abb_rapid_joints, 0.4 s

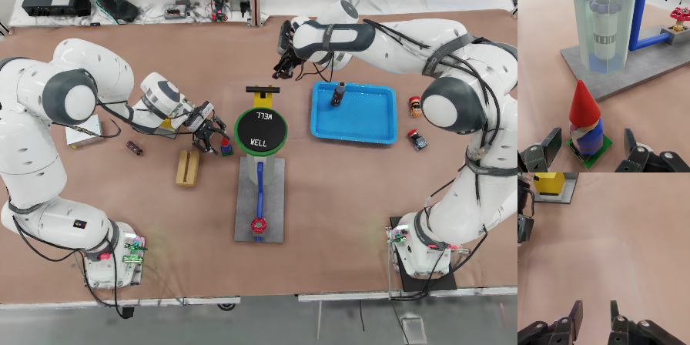R joints 28 26 7 -105 42 148 -78, 568 -61 178, 8 53 -84, 99 -16 0, 30. L joints -15 29 -13 -127 -63 126 149, 342 152 37, -45 -67 -59, -83 55 2, 66. Camera -194 11 1120, 37 1 -93, -3 -100 -2
T_ROB_R: MoveAbsJ [28.3,25.6,7.0,-105.2,41.8,148.3,-78.5], vmax, fine, tool0;
T_ROB_R: g_MoveTo 30.0;
T_ROB_L: MoveAbsJ [-14.8,29.5,-13.4,-126.7,-62.6,125.6,148.8], vmax, fine, tool0;
T_ROB_L: g_MoveTo 66.4;

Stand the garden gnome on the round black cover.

T_ROB_R: g_MoveTo 30.3;
T_ROB_L: MoveAbsJ [-14.2,30.1,-14.9,-127.0,-66.1,127.2,150.8], vmax, fine, tool0;
T_ROB_L: g_MoveTo 65.9;
